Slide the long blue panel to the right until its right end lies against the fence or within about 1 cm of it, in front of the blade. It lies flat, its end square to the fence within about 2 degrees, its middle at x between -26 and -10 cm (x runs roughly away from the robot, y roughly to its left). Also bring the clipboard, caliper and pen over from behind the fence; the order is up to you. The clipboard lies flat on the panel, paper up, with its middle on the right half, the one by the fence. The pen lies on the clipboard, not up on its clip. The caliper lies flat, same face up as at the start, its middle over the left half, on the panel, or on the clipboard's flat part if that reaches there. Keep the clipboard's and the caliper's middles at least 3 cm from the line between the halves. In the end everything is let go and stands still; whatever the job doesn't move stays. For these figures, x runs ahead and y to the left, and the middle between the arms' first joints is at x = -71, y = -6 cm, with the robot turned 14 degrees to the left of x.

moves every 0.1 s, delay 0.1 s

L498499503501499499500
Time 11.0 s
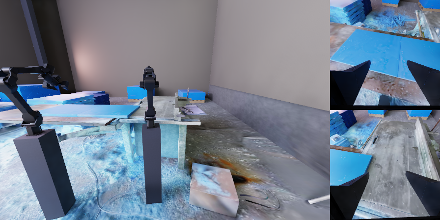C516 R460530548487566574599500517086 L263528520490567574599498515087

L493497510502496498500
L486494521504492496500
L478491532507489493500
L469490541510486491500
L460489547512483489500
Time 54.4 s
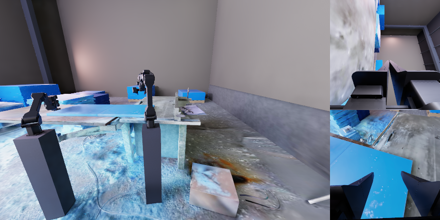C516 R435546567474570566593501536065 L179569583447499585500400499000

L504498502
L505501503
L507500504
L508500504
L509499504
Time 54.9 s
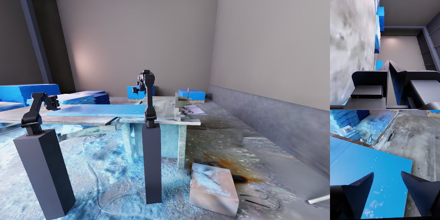C516 R435546567474570566593501536065 L179569583445499584500400499000

L509500505
L510499505
L512500506500503499500
L511500506500503499500
L512500506500503499500
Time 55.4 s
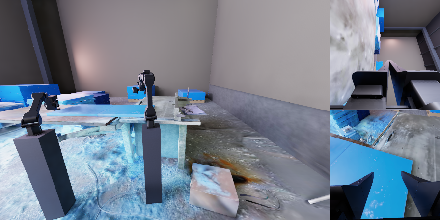C516 R435546567474570566593501536065 L179569582444499583501400499000

L513500506500503499500
L513501506500504499500
L514499507501504500500
L514500506500504499500
L515500507500504499500
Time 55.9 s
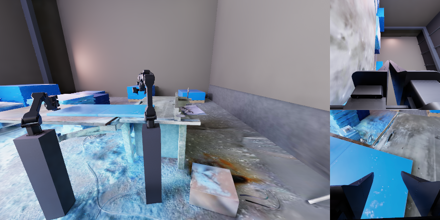C516 R435546567474570566593501536065 L179569582445499583501400499000

L515499507500503499500
L515500507500503499500
L516499507501504500500
L517500508501504500500
L518500508501505499500
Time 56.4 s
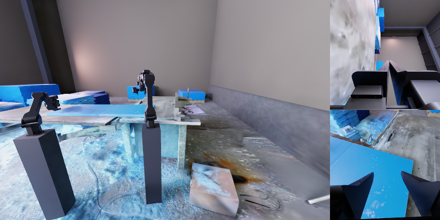C516 R435546567474570566593501536065 L181569582445499583501400499000

L518500508500505499500
L519501508500504499500
L518501508500504499500
L519499508500504499500
L519500508500505499500
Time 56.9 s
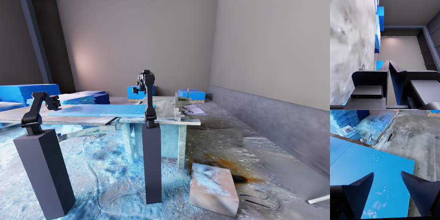C516 R435546567474570566593501536065 L183569583446499584501400500000

L518500508501504499500
L518500508501504499500
L518500507500504499500
L517500507500504499500
L518500508500505499500
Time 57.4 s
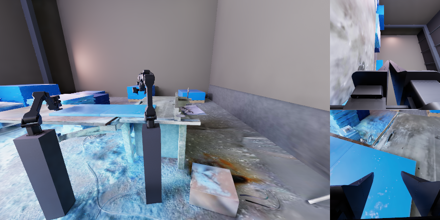C516 R435546567474570566593501536065 L186569583447500585501400500000

L518500507500505499500
L518500507501504499500
L518499507501504499500
L518500508500504499500
L518500508500504499500
